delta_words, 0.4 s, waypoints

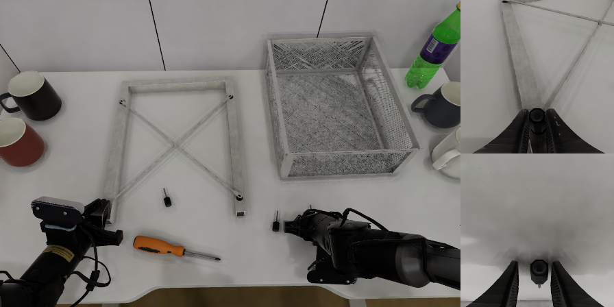R 171 628 235, 2 87 50, -100 0 4, 23. L -255 594 255, 15 47 87, 98 2 -17, 13. Camera 643, 0 84 54, 100 0 0

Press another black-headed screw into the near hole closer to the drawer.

R right 0 close 23 L left 1 up 2 away 1 tipnear 2 open 13
